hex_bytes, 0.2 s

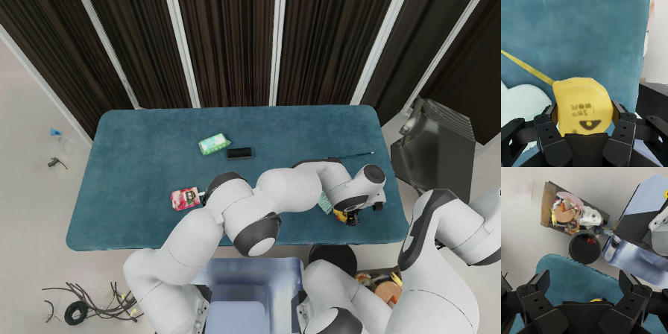R 527 910 241, -4 100 -1, -89 -4 -45, 85. L 362 1138 426, 0 100 -1, 6 -1 -100, 62. Camera 1209, -1 87 49, 100 1 0

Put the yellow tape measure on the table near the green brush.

800800800800800800000826819896800800800BE6
